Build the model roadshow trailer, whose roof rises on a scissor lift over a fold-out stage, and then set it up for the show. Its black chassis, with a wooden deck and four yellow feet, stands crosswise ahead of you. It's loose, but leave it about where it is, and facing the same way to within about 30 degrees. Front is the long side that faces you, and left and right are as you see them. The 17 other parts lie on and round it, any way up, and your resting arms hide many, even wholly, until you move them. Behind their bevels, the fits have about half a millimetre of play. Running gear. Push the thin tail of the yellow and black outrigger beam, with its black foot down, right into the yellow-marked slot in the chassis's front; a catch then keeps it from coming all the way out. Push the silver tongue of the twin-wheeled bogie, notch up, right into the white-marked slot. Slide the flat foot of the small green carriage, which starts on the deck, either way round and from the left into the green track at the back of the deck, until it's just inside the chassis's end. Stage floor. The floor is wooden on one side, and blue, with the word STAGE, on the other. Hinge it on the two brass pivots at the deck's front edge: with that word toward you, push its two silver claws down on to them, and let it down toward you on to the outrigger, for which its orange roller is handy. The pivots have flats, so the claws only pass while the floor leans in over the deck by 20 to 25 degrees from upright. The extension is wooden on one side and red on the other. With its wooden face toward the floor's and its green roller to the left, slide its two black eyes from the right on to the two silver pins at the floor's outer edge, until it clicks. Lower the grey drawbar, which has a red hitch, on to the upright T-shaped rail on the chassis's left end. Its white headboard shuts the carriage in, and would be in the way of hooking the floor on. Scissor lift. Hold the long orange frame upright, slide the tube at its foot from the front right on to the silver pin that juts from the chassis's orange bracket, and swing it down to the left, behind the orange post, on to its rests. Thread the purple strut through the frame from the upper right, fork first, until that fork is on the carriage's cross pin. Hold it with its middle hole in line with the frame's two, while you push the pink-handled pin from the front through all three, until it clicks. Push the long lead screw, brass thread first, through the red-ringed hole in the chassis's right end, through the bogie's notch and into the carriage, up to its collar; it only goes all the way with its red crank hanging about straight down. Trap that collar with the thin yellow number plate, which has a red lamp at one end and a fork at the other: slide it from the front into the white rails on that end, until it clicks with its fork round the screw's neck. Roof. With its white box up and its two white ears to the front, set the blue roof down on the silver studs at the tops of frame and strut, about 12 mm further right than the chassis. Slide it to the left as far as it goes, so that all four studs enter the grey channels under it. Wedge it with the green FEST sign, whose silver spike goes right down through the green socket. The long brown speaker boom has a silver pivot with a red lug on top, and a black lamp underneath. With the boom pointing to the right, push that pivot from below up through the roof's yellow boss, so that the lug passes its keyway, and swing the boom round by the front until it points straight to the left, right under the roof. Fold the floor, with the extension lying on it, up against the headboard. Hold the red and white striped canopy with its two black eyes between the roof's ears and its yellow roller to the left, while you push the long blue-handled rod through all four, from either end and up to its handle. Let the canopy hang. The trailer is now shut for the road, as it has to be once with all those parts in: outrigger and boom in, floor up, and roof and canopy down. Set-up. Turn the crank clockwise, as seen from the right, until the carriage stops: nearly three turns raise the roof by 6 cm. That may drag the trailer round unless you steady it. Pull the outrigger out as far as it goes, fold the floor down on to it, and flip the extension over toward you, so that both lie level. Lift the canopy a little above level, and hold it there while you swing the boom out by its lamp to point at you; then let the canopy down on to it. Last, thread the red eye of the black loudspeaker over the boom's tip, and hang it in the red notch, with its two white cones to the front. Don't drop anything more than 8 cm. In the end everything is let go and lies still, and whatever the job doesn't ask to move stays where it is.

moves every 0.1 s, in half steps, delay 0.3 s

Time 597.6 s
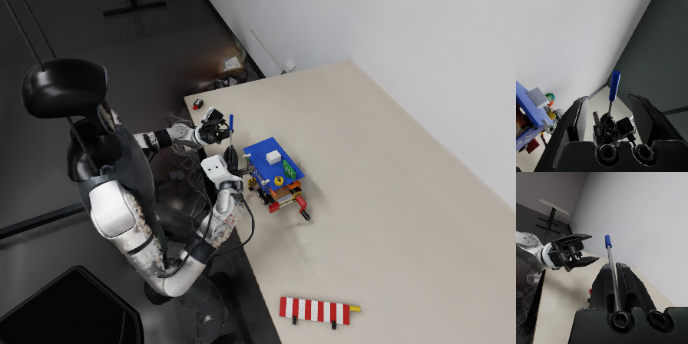C550 R486646394496490599586450498004e459665314 L480651418566436460429430496044e411671418

R515506496474492491496
R516504494476494490496
R513504495483498495496
R509506495492500499496
R505506498
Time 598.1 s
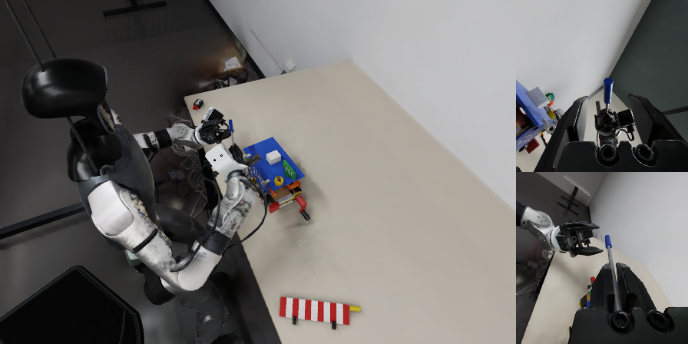C550 R488646394486511598579441518004e467658314 L481651418566436460429430496044e411671418

R505502498
R503502497
hold
hold
hold
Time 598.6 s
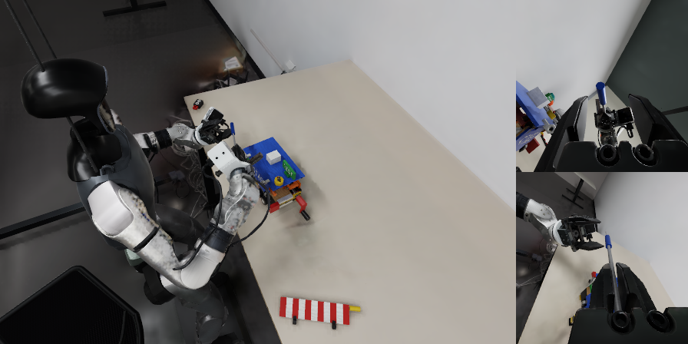C550 R488647394486515598579442520004e469656314 L481651418566436460429430496044e411671418

hold
L493498497513494506480
L486498496526486511480
L480494496536480513488
L480488496538478512500
L483486495542478509500
L485484494543480508500
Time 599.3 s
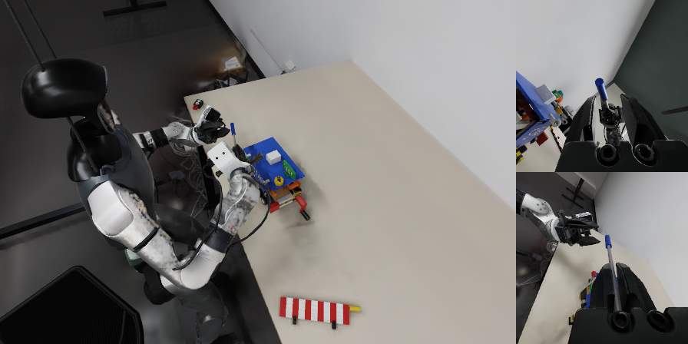C550 R489647394486515598579441520004e469656314 L478652417573448457436426480024e406671419

L490482493543480501500
L490482493544482499500
L491482496544482495500
L493480497544482493500
L494480498543484490500
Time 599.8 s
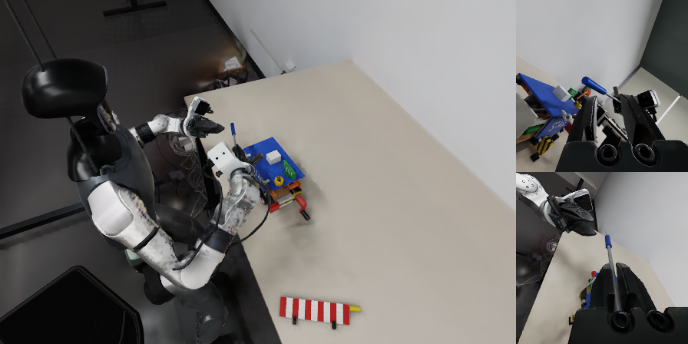C550 R489647394486515598579441520004e469656314 L476649416581463454442433453024e399669419

L494478498546484489500
L496480498545486487500
L496480498544486484500
L498478499543488482500
L498476499545488482500
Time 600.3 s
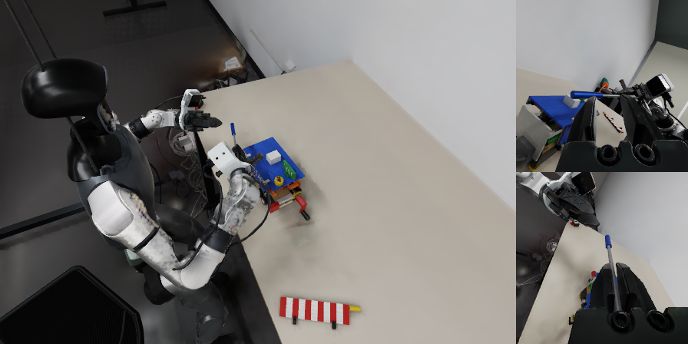C550 R489647394486515598579442520004e469656314 L475644414583474451445460427024e397668421

L499478497544490480500
L497478497544490480500
L497480497542492479500
L498482495544492480500
L500484496544492480500
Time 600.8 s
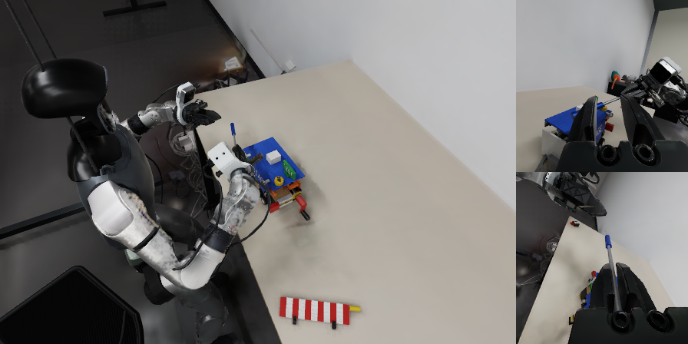C550 R489647394486515598579442520004e469656314 L475640413583477449446490417024e397666423

L500488496544492480500
L501490494544494480500
L502492494544494480500
L502496494544496480500
L502500496544494480500
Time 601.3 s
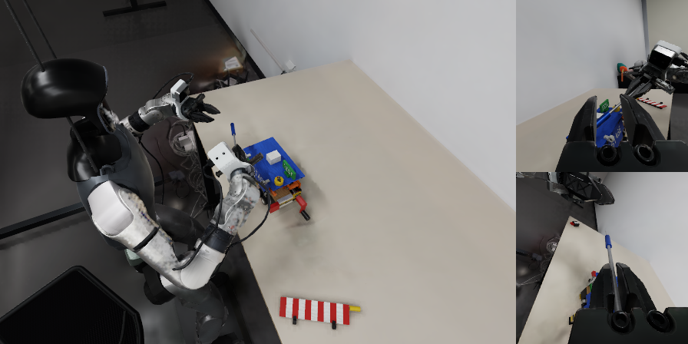C550 R489647394486515598579442520004e469656314 L475636411582482445450525417024e399665425

L503504499543494482500
L504506500543494482500
L506510501543494482500
L507512499543494482500
L507516499543496482500e505492509
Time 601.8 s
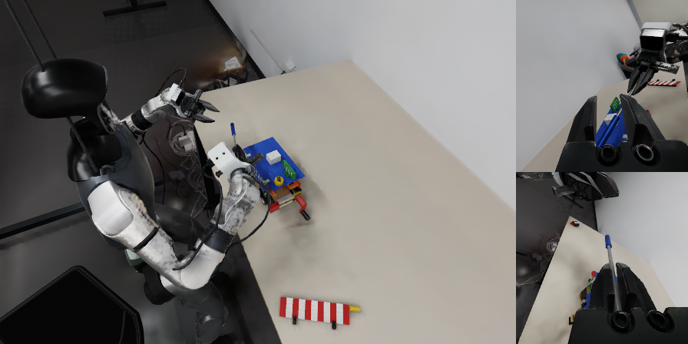C550 R489647394486515598579442520004e469656314 L475635409580487441458557430024e401664427

L507520499543496482500e505492509
L508526501542496483500
L508528501543496482500
L508536501543498482500
L507538499538500484500
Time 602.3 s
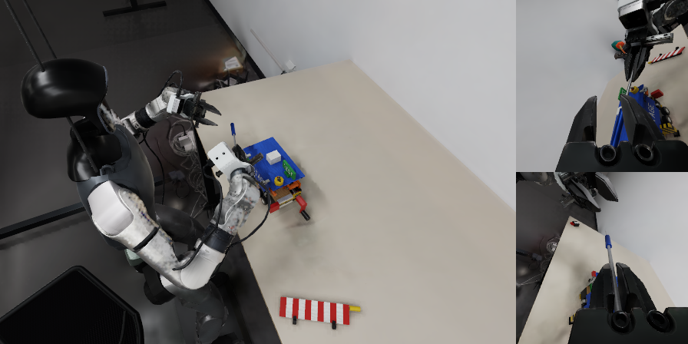C550 R489647394486515598579442520004e469656314 L477639408580496440469582452024e403663428

L506530501527500488500
L510520498517500492500
L513512495511498494500
L514510493506498496500
L514508493505498498500
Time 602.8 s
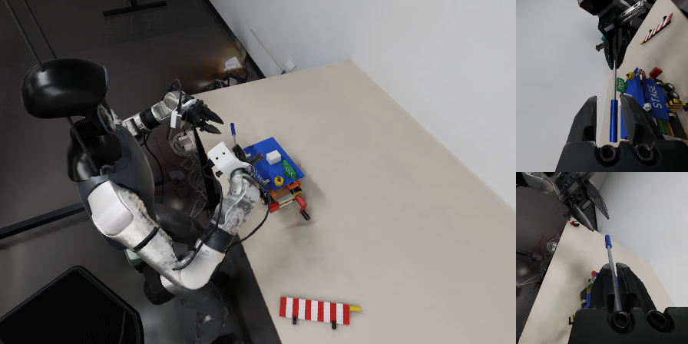C550 R489647394486515598579442520004e469656314 L478645407579503439478594476024e405664427

L513506495503498497500
L513508495505498498500
L512508497503498497500
L509504500
L504500502
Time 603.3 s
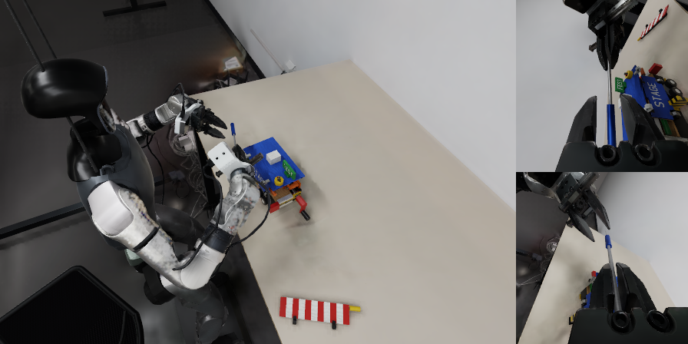C550 R489647394486515598579442520004e469656314 L481647405579505439480596482024e408665427

L503498503
L501498503
L501498503
L500498504
L500498504
L500498504
hold
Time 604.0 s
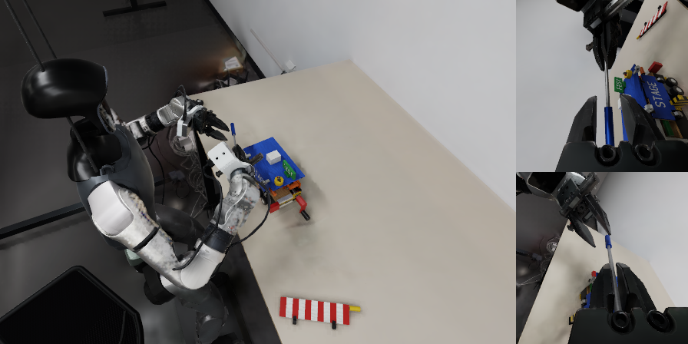C550 R489647394486515598579442520004e469656314 L482648404579505439480597483024e408665426

hold
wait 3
L505500493501500487500
L511500490501498477500
L514506487505498483500
L516506489506498492500
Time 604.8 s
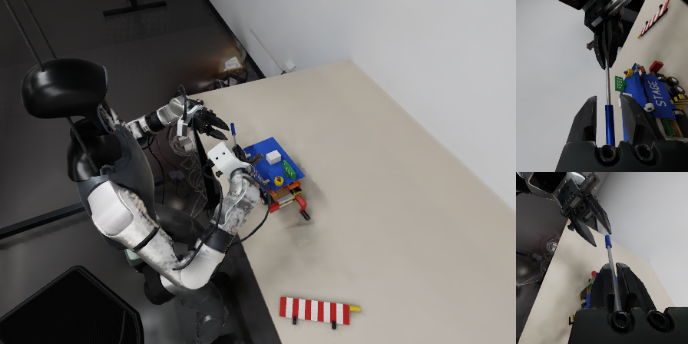C550 R489647394486515598579442520004e469656314 L482647405580502440483597481024e409666426

L514502488
L513504486
L514502487
L513502486
L508502491
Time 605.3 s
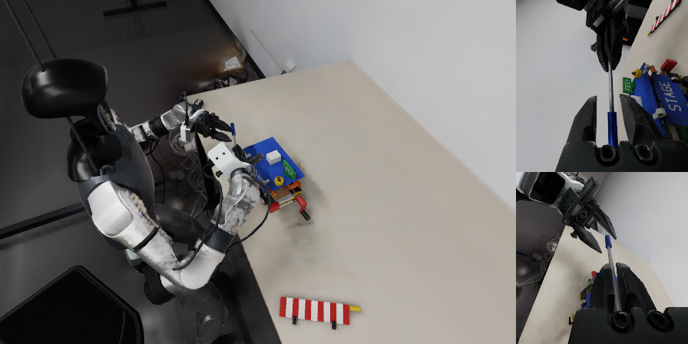C550 R489647394486515598579442520004e469656314 L485648402581496441491598482024e411668423

L505504493
L502502494
L502500494
L502500496
L502500496
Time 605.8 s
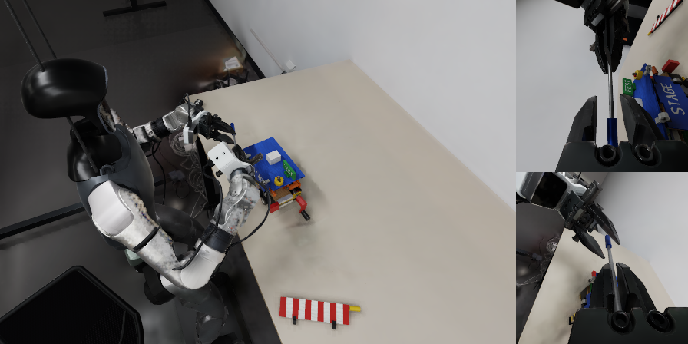C550 R489647394486515598579442520004e469656314 L487648402581497441491598482024e412668423

L500502496
hold
L501500498500502500477
L500500500500502500477
L500500500500500500490
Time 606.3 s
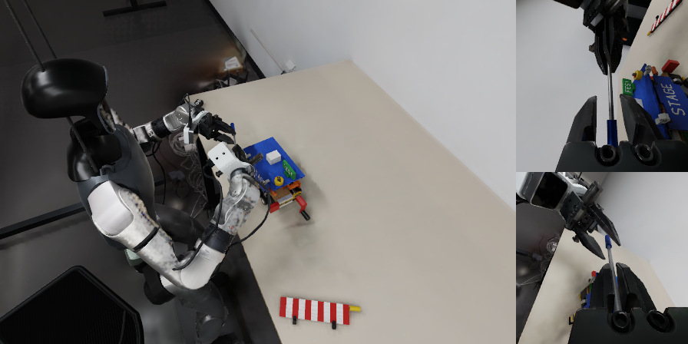C550 R489647394486515598579442520004e469656314 L487648401581497441491598483024e413668423

hold
hold
hold
hold
hold
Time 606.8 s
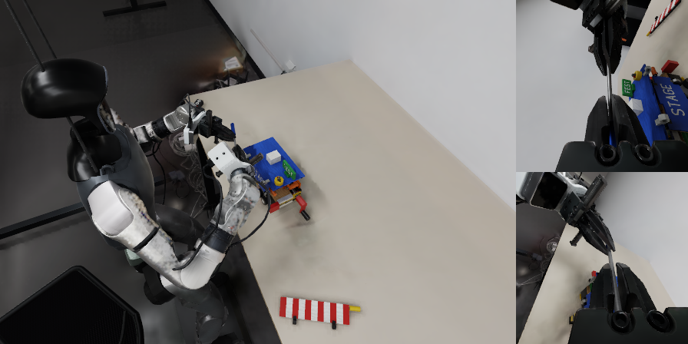C550 R489647394486515598579442520004e469656314 L487648401580497440491598483004e413668423

hold
hold
R500500500500500500518
R500500500500500500518
R500500500500500500514
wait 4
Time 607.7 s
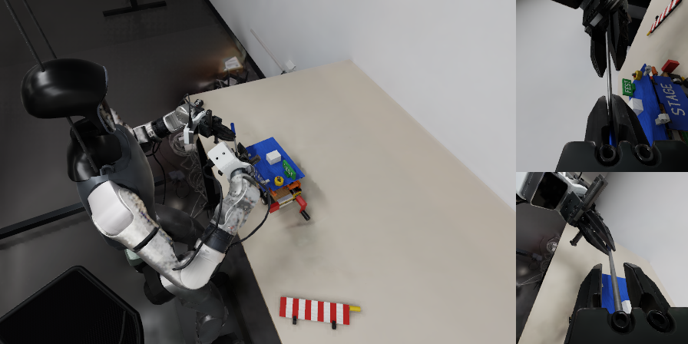C550 R489647394486515598579442520021e469656313 L487648401580497441491598483004e413668423

R504496476
R508492451
R507488438
R503482447
R502482455
R501488472
R501490477
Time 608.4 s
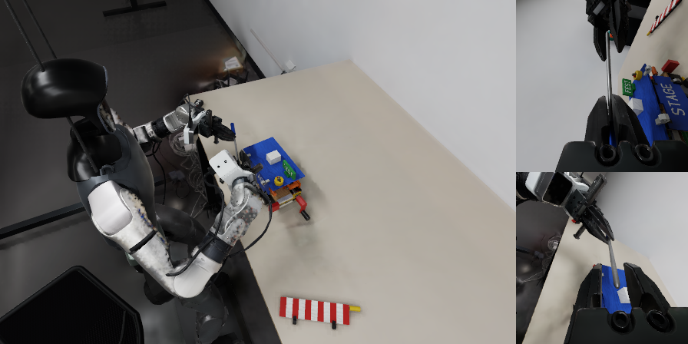C550 R490646385487516598579442520021e467655309 L487648401580497441491598483004e413668423

R502494479
R503496477
R502496479
R504496480
R504496480
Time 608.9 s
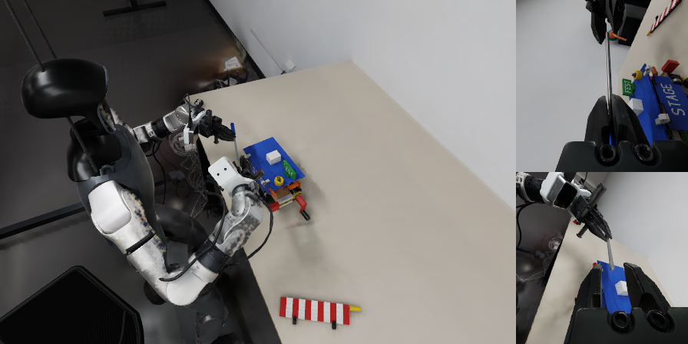C550 R491644379486515598579441520021e465654305 L487648401580497441491598483004e413668423

R503496482
R502498486
R502498490
R502500494
hold
